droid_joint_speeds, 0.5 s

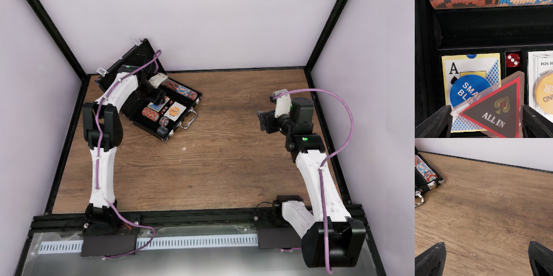R joints -2 55 44 -21 -15 -9, 322 -271 232, 83 23 -52, 26 -96 0, 70. L joints -12 139 123 -55 10 23, 529 163 71, 28 -23 -93, -60 -80 2, 57. Camera -162 -44 923, 49 -1 -87, -4 -100 -1

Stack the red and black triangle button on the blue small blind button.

[0.00, 0.00, 0.00, 0.00, 0.00, 0.00, 0.21, 0.00, 0.03, -0.10, 0.09, -0.01, -0.01, 0.49]
